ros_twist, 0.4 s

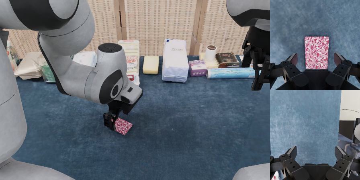R 331 -257 323, 0 -1 -100, -100 0 0, 85. L 418 119 34, 1 0 -100, -88 48 0, 81. Camera -166 14 748, 72 5 -69, 3 -100 -4

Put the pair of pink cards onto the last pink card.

right_twist: {linear: {x: 0.000, y: 0.000, z: 0.000}, angular: {x: 0.00, y: 0.00, z: 0.00}}
right_gripper: {position: 0.085}
left_twist: {linear: {x: 0.001, y: -0.001, z: 0.175}, angular: {x: 0.00, y: 0.01, z: 0.00}}
left_gripper: {position: 0.085}
